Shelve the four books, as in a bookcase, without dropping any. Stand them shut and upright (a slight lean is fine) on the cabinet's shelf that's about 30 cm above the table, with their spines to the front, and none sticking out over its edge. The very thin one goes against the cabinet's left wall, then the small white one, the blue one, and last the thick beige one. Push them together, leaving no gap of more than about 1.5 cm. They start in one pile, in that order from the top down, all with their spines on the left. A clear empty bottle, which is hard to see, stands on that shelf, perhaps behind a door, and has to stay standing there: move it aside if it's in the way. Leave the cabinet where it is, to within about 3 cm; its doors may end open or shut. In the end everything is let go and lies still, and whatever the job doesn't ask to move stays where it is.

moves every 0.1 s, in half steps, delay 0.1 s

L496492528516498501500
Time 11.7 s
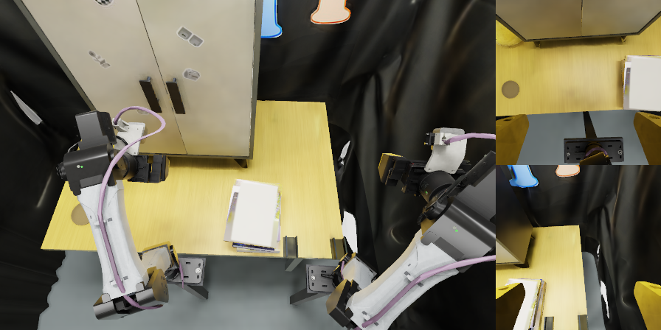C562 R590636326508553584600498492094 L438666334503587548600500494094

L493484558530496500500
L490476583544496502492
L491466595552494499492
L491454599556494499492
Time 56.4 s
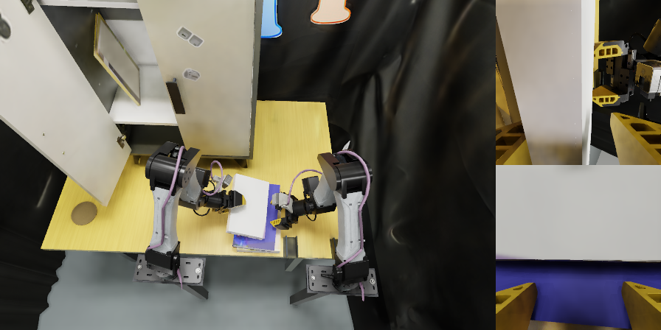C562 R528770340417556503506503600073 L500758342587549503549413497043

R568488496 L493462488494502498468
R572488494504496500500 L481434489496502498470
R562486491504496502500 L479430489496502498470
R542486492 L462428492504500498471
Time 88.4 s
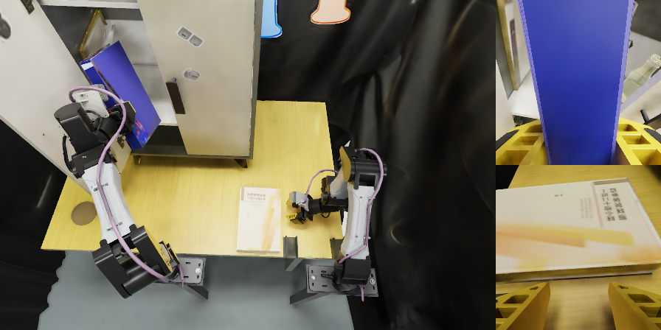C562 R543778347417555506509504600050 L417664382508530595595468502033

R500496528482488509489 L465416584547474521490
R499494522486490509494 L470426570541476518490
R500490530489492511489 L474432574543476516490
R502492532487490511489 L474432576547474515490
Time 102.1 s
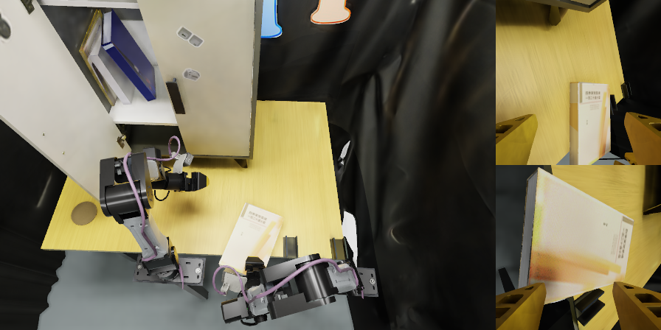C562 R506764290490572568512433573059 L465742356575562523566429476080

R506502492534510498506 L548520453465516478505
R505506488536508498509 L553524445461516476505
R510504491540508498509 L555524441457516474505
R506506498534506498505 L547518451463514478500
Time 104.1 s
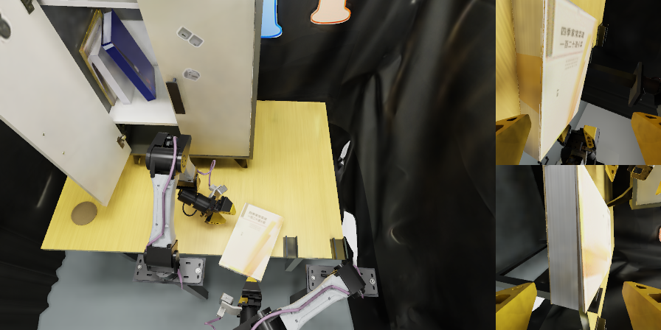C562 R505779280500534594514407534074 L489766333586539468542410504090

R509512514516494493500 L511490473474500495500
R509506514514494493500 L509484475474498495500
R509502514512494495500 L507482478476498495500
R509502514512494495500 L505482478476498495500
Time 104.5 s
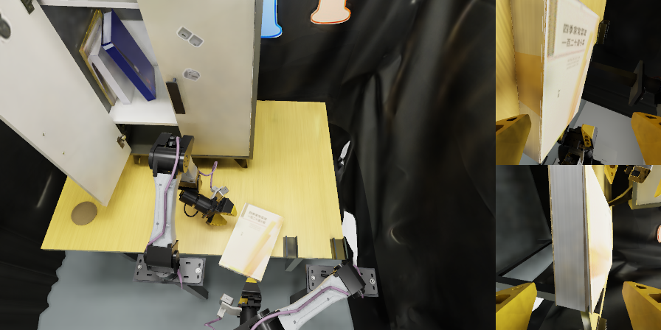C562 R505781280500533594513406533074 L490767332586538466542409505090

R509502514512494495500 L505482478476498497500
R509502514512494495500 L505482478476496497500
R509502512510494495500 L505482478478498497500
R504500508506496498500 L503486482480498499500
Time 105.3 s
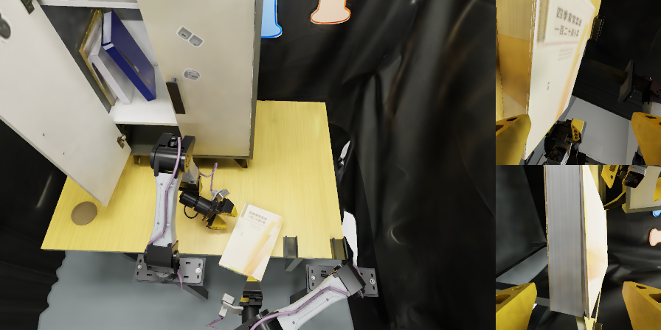C562 R506781281498528596511405528074 L491765329587533463540410515090

hold
hold
hold
hold
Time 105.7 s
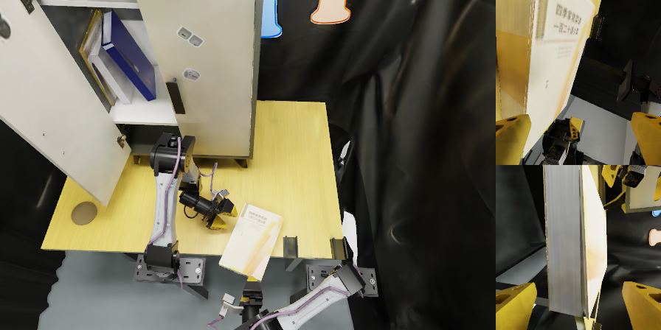C562 R506780282498528596510405528074 L491764329587532463540410516090

hold
R485516521498498502500
R470530542498496502500
R470530538498496504500
R473532550498496504500
R475532549498492504500
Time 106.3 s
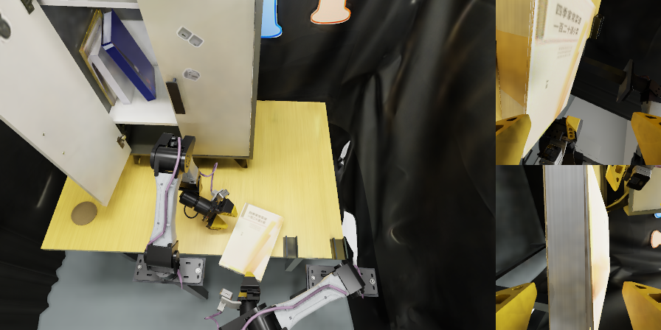C562 R504783286498528596510405528074 L491764329587532463540410516090

R487524555500496502500
R497512558500500500500
R494496540
R489482521
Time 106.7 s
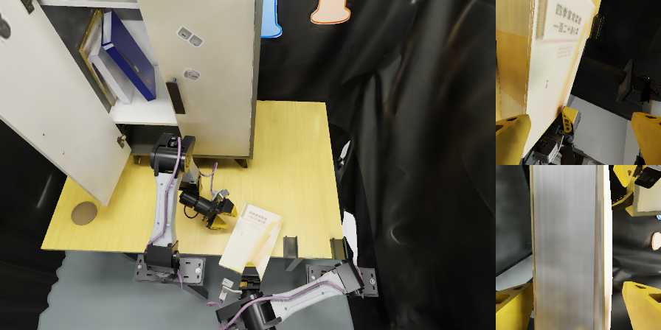C562 R506786295499528596507404528074 L491764329587532463540410516090

R476460503498496508500
R464442498497496512500
R464428498499498512500
R470414502500498508500
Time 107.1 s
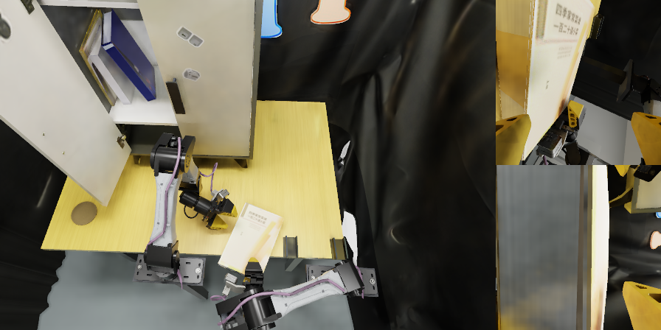C562 R508783298500528596507404528075 L491764329587532463540410516090

R474408503500498506500
R478404505
R476426503502498504460
R476448503502496500460
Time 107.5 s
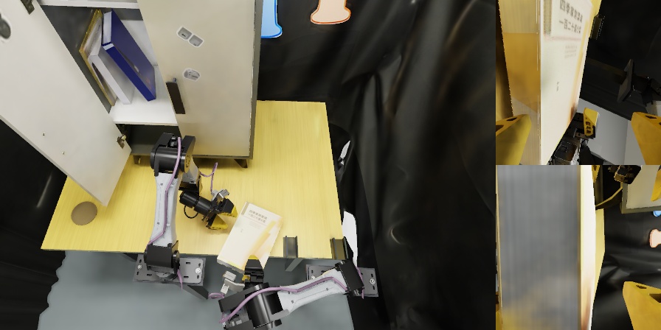C562 R507774298499530596510405530066 L491765329587533463540410516090

R480462503504496500460
R482468503504496500460
R480468503504496502460
R480468503504496500460
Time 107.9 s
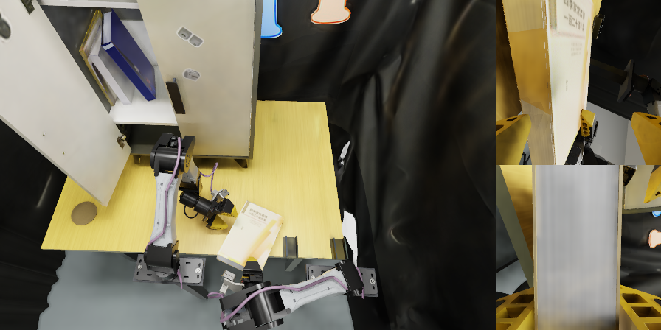C562 R507772298500530595510405530042 L491765329587533463541410516090

R484462503509500512490
R490458503513504521490
R496458502518506529490
R500460504520508539490
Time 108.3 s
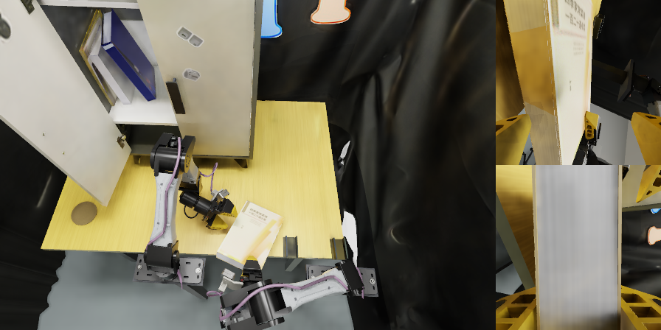C562 R507769298502529596514405529041 L491765329587533463541410516090

R498468504518504531490
R498478504515498521490
R498486504515494511490
R496488504512492507490
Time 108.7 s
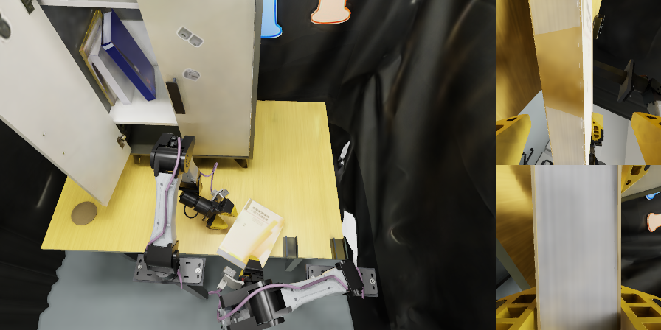C562 R507766298504526596527407524041 L491765329587533463540410515090

R496490504512492505490
R494490504512492503490
R494492502512492503490
R494492504510492501490
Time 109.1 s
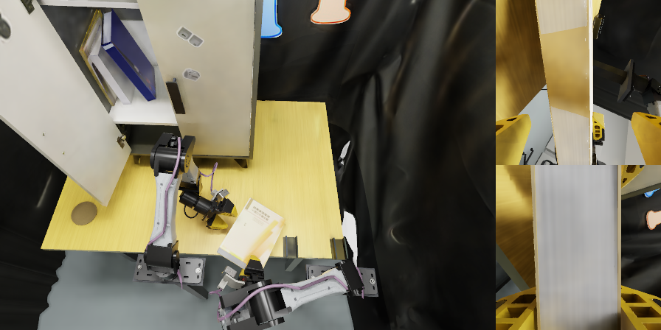C562 R507766298504525597530407523041 L491765329587533463540410515090

R494492504510490499490
R492490504508492500490
R492490502506492498490
R492490502506494496490
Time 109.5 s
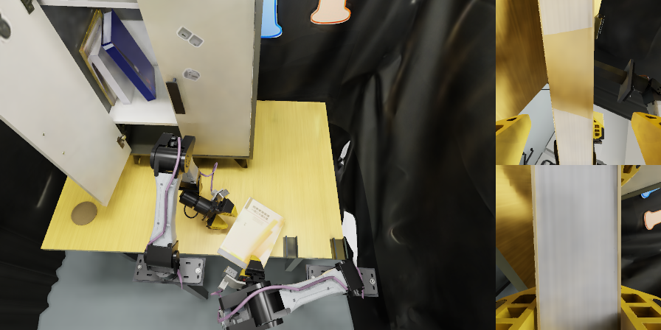C562 R507766299503523597532408521041 L491765329587533463540410515090

R494492502504494494490
R498492502504496492490
R500494502502496492490
R502494502502498492490
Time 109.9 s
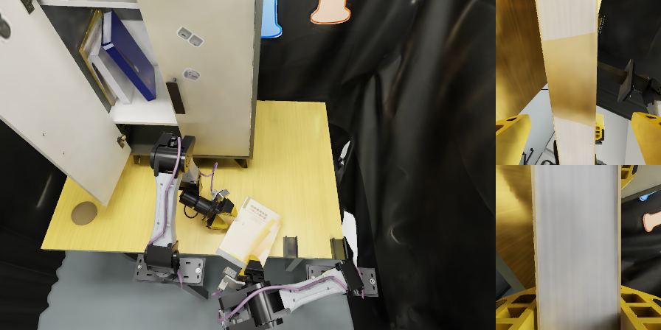C562 R506765299501522598533408520041 L491765329587533463540410515090

R500494500502498492490
R498494500
R500494500
R502494502
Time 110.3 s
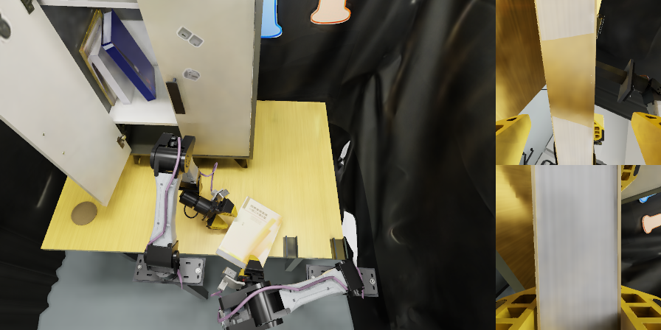C562 R506765299501522598531407520041 L491765329587533463540410515090

R500494500
R500494500
R498496500
R500496500
R500496500 L516514497498498494487
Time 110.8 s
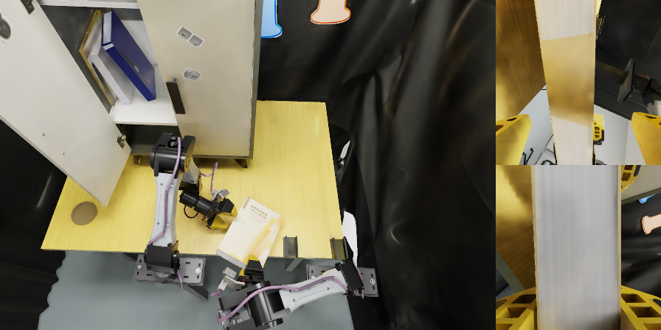C562 R506765299501522598530407521041 L491765329587533463540410515090

R500496502 L530526494497496490487
R502496502 L546532499499492488493
R500496500 L554536501495488490500
R500496500 L549524477490492495500
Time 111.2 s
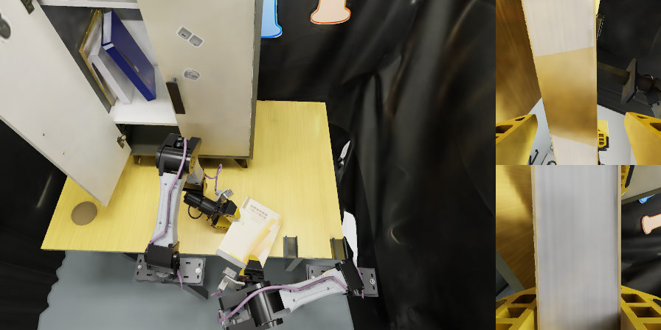C562 R506765299501522598530407521041 L495767329587532463538408511078

R500496500 L542512454486498497500
R502494502 L524506461486498497460
R500496502 L513500481488496497460
R500496500 L506498502492492494460
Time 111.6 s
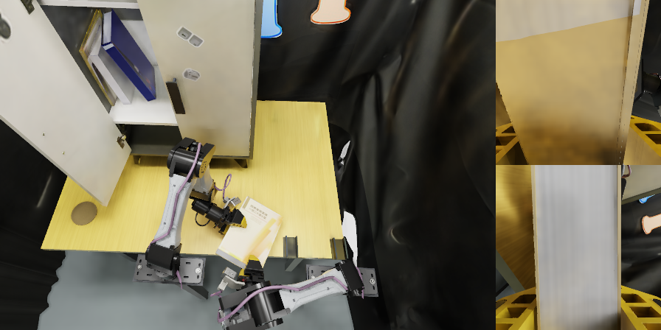C562 R506765299500522598531407520041 L501769322586531459539409514051

R500496500 L502502508498494496460
R500496500 L502502508498494496460
R500496500 L502502508498494496460
R500496500502500496538 L502502508498496496490
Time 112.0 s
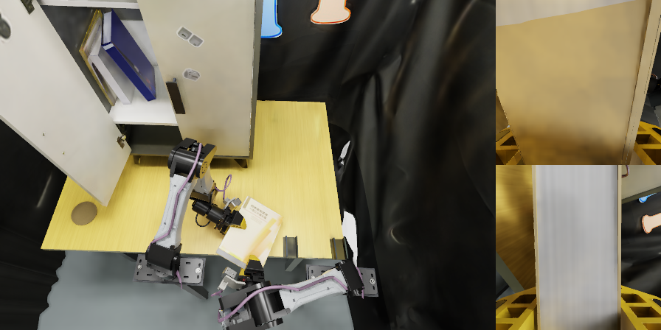C562 R507765299500521598532407520041 L501769322586530459539409516042

R500496500502498496538 L500502506
R502498498500500496532 L500502504
R512522493488512509500
R514526493485516513500
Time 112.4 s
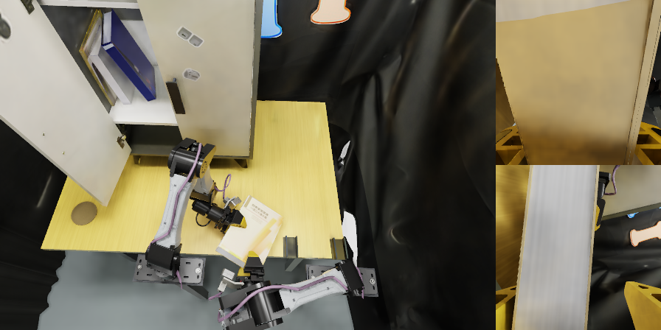C562 R505761300494515599522404516078 L502769323587529461537409516041

R514528493485516513500
R514528495485516513500
R516520465487516513500
R517512437487516511500 L500496498
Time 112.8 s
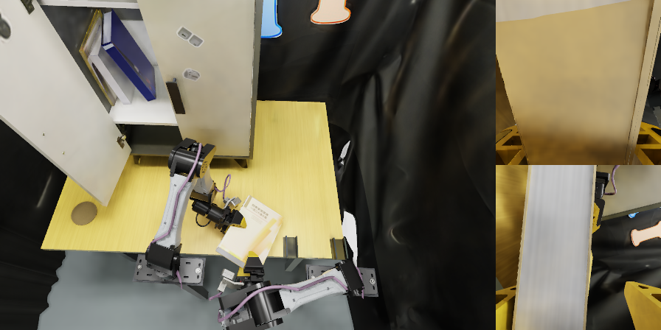C562 R504762299494515599524404516078 L502770323587529461537408515041

R532506420488514507500 L488468499
R556504427492516498500 L476440497492498500490
R572508456496522492500 L474428497492496500490
R582510465496524492500 L460414506494490504490
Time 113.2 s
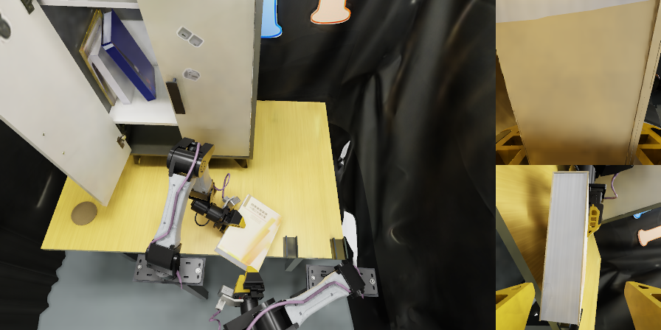C562 R503760286489519598530407521078 L500769324587531461538408512041

R590512465498524494500 L453404515502486504490
R598512463498522492500 L451398513504484502490
R583512477498522492500 L449396517508480500490
R564514499500524492500 L449398517510480499490
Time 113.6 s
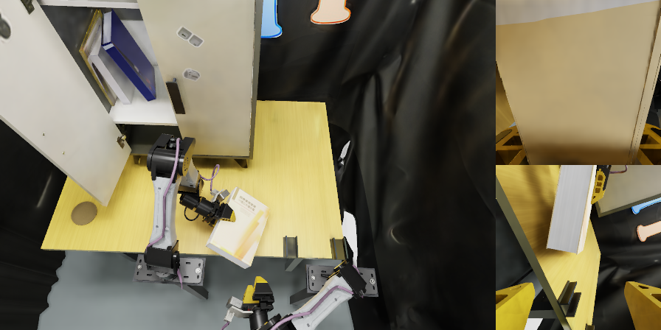C562 R510759278489520597530407522078 L490762328585543469547412508041

R547514511500524494500 L447400515510480499490
R539512516500524494500 L447402515514480499490
R537514516500522492500 L449402511514480499490
R535514516500520492500 L454408503514482499490
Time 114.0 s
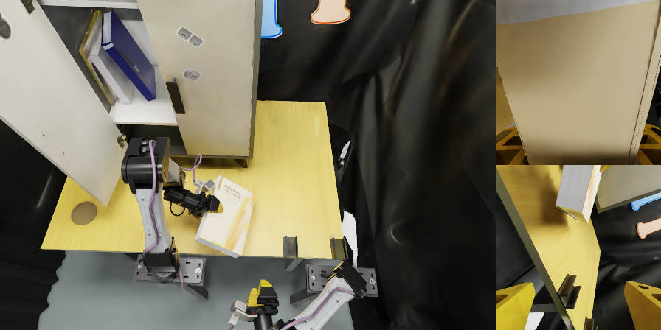C562 R513759277491520598531407522078 L479754334583554484555416504041

R531512512500518492500 L456408500514482499490
R527512509502512492500 L456408500516480501490
R520508505502508494500 L462414498516482499490
R510506503 L462412500520482501490
